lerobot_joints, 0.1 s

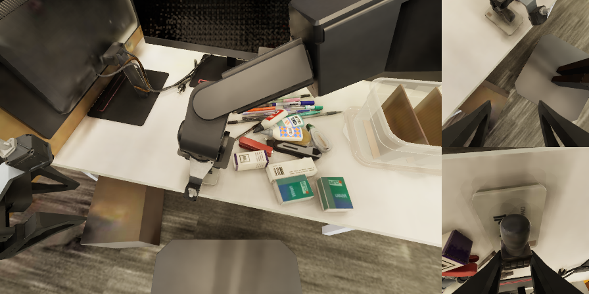R joints -82 0 113 -98 -34 51 61, 445 57 44, 35 3 -94, 25 96 12, 32. L joints -38 -68 27 145 72 -19 -68, 292 243 171, 24 -43 -87, -87 -50 0, 56. Torso joints 100. Base. Camera 219 26 461, 50 0 -87, 0 -100 0
{"right_j1.pos": -82.3, "right_j2.pos": 0.0, "right_j3.pos": 113.0, "right_j4.pos": -98.2, "right_j5.pos": -34.0, "right_j6.pos": 51.4, "right_j7.pos": 61.2, "right_grip.pos": 32, "left_j1.pos": -37.5, "left_j2.pos": -68.1, "left_j3.pos": 26.8, "left_j4.pos": 144.6, "left_j5.pos": 72.2, "left_j6.pos": -18.6, "left_j7.pos": -67.9, "left_grip.pos": 56, "t1.pos": 100.0, "forward.pos": 0.0, "left.pos": 0.0, "turn_left.pos": 0.0}

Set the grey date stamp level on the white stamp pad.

{"right_j1.pos": -81.0, "right_j2.pos": 0.0, "right_j3.pos": 112.0, "right_j4.pos": -97.6, "right_j5.pos": -32.9, "right_j6.pos": 52.2, "right_j7.pos": 61.4, "right_grip.pos": 0, "left_j1.pos": -37.5, "left_j2.pos": -68.1, "left_j3.pos": 26.8, "left_j4.pos": 144.6, "left_j5.pos": 72.2, "left_j6.pos": -18.6, "left_j7.pos": -67.9, "left_grip.pos": 57, "t1.pos": 100.0, "forward.pos": 0.0, "left.pos": 0.0, "turn_left.pos": 0.0}
